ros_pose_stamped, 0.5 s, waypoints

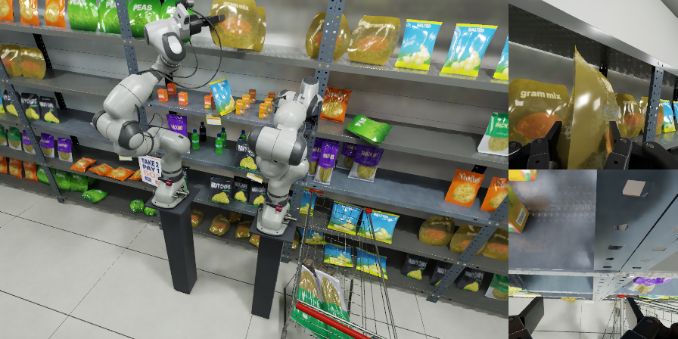R 356 -361 795, 49 -1 -87, 1 -100 2, 88. L 217 95 1313, 78 -60 20, -63 -76 15, 55. Camera -1075 -414 1415, 81 18 -56, 26 -96 6
right_pose: {position: {x: 0.3562, y: -0.3605, z: 0.7952}, orientation: {x: 0.967, y: 0.009, z: 0.255, w: 0.006}}
right_gripper: {position: 0.0882}
left_pose: {position: {x: 0.2174, y: 0.0954, z: 1.3127}, orientation: {x: 0.612, y: -0.159, z: 0.713, w: 0.304}}
left_gripper: {position: 0.0550}

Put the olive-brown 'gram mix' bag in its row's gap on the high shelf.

left_pose: {position: {x: 0.3109, y: -0.0704, z: 1.3154}, orientation: {x: 0.555, y: -0.276, z: 0.648, w: 0.444}}
left_gripper: {position: 0.0548}
